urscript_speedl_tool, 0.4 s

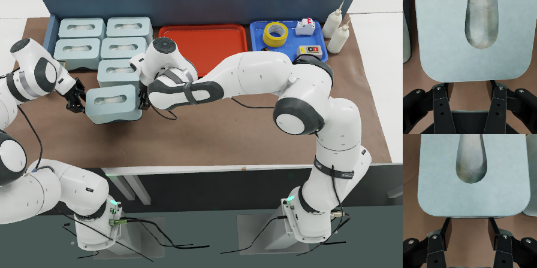R -232 1050 642, -37 93 0, -6 -2 100, 52. L -455 1074 638, 27 96 -5, 6 -7 -100, 51. Camera 1175, 0 90 43, 100 0 0

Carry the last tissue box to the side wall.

speedl(in_tool([0.086, 0.009, 0.045, 0.00, 0.01, 0.03]), a=5) # right
rq_move(103) # right
speedl(in_tool([-0.099, -0.015, -0.020, -0.02, 0.00, 0.02]), a=5) # left
rq_move(104) # left
